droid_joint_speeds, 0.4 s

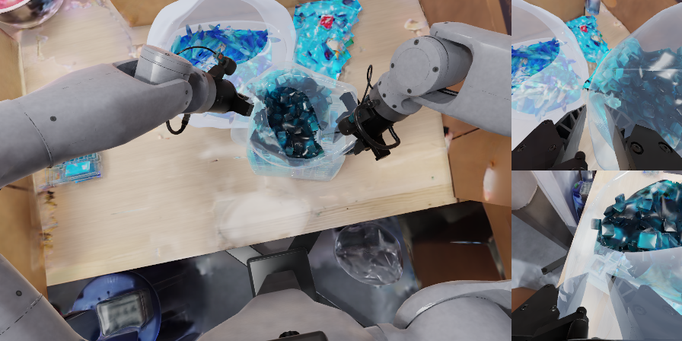R joints 40 -25 -58 -110 41 7 59, 322 -200 224, -10 41 -91, 97 23 0, 27. L joints -27 -69 49 -92 -130 26 -4, 466 -22 222, 19 -47 -86, -70 -68 21, 27. Camera 147 -37 856, 25 3 -97, -20 -98 -9

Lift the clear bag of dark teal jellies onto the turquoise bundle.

[0.12, 0.03, 0.02, -0.02, 0.03, 0.06, 0.13, 0.67, -0.10, 0.03, -0.02, -0.03, -0.04, 0.09, -0.01, 0.67]
